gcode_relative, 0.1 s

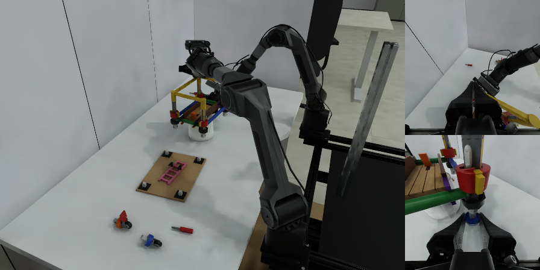R 418 -154 37, 43 79 -44, 88 -48 -1, 28. L 416 -143 216, 33 -79 -52, -92 -38 1, 0. Camera -31 842 643, 34 -77 -55, -91 -41 0

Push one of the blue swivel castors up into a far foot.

T1 G91 G1 X0.0 Y0.4 Z-0.3 A0.0 B0.0 C0.0 S16.7
T2 G91 G1 X-0.1 Y0.0 Z-0.5
